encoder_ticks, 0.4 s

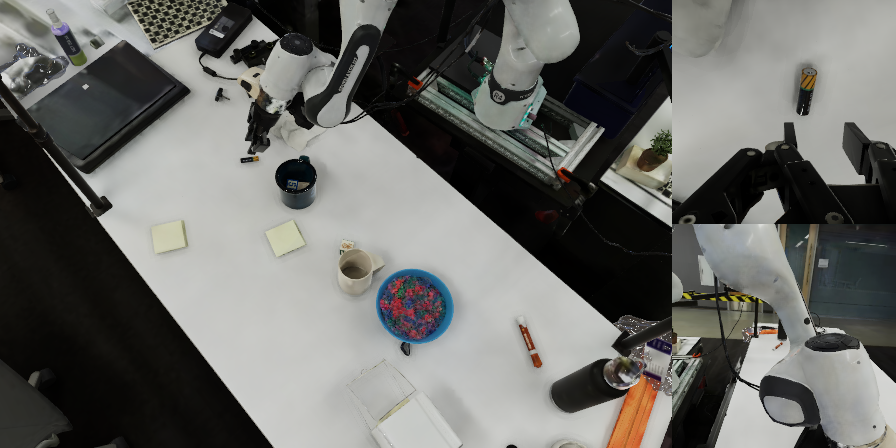R joints -40 35 2 -118 1 179 -3, 545 -423 78, 34 -25 -91, 59 81 -1, 41. Camera 1008 279 1188, -35 -30 -89, -66 75 0
1593,2450,2074,709,2062,4087,2015,41

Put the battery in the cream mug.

1587,2479,2079,724,2059,4105,2008,40
